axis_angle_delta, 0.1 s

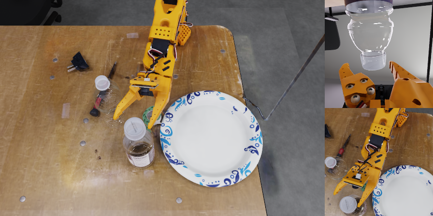R 363 -74 187, 97 -18 -14, 19 98 6, 58. Camera 545 -36 601, -45 0 -89, 0 100 0

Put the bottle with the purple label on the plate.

position: 0.8 -0.2 -0.5; rotation: 0.18 0.98 0.00 0.1; gripper: 5.8
